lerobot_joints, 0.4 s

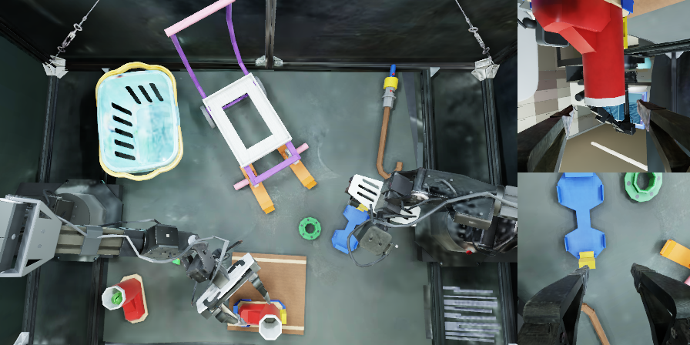R joints -18 -20 47 14 54 -88, 38 -216 115, -14 19 -97, 45 88 11, 40. L joints -8 13 37 63 -38 140, -186 24 132, -65 -63 -43, 70 -72 -1, 58. Camera 3 7 866, 15 2 -99, 1 -100 -1
{"right_j1.pos": -18.0, "right_j2.pos": -19.9, "right_j3.pos": 47.1, "right_j4.pos": 14.2, "right_j5.pos": 54.1, "right_j6.pos": -87.7, "right_grip.pos": 68, "left_j1.pos": -8.2, "left_j2.pos": 12.9, "left_j3.pos": 37.0, "left_j4.pos": 63.1, "left_j5.pos": -38.4, "left_j6.pos": 139.9, "left_grip.pos": 98}

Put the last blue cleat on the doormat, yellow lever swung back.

{"right_j1.pos": -20.0, "right_j2.pos": -19.4, "right_j3.pos": 47.6, "right_j4.pos": 12.5, "right_j5.pos": 58.5, "right_j6.pos": -89.2, "right_grip.pos": 69, "left_j1.pos": -8.2, "left_j2.pos": 12.9, "left_j3.pos": 37.0, "left_j4.pos": 63.1, "left_j5.pos": -38.4, "left_j6.pos": 139.9, "left_grip.pos": 100}
